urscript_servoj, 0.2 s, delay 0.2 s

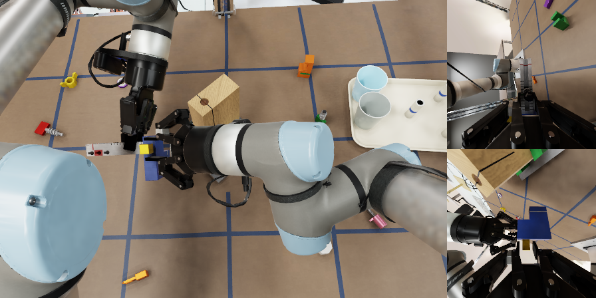R joints 112 -79 124 -182 -50 114, 426 127 261, 29 80 -53, -87 -1 -49, 32. L joints -100 -131 -59 -141 94 -90, 453 176 221, -85 23 -47, 46 -9 -88, 27. Camera 170 -22 809, 41 3 -91, -2 -100 -4
servoj([1.9588, -1.3817, 2.1566, -3.1776, -0.8714, 1.9867]) # right
rq_move(162) # right
servoj([-1.7431, -2.2950, -1.0263, -2.4626, 1.6426, -1.5754]) # left
rq_move(176) # left

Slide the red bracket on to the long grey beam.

servoj([1.8291, -1.6220, 2.2523, -2.8902, -0.8536, 2.0304]) # right
rq_move(41) # right
rq_move(255) # left
